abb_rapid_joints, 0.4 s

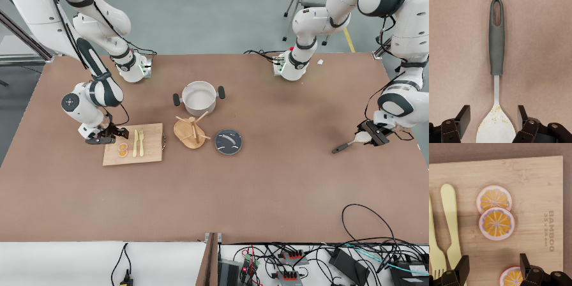R joints 7 13 -5 -143 4 156 -4, 473 -514 62, 0 0 -100, 6 -100 0, 68. L joints 2 25 28 -124 -20 146 108, 487 817 66, 0 0 -100, -90 -44 0, 66. Camera 828 27 939, -34 -2 -94, 0 100 -2
T_ROB_R: MoveAbsJ [6.7,12.8,-5.1,-142.6,3.9,156.3,-4.3], vmax, fine, tool0;
T_ROB_R: g_MoveTo 68.4;
T_ROB_L: MoveAbsJ [1.7,25.4,27.8,-123.6,-20.3,145.7,107.9], vmax, fine, tool0;
T_ROB_L: g_MoveTo 65.6;

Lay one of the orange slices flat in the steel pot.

T_ROB_R: MoveAbsJ [4.7,10.1,-5.5,-149.0,4.1,160.0,-7.0], vmax, fine, tool0;
T_ROB_R: g_MoveTo 67.7;
T_ROB_L: MoveAbsJ [3.3,30.1,25.0,-123.0,-23.7,149.6,110.3], vmax, fine, tool0;
T_ROB_L: g_MoveTo 25.7;
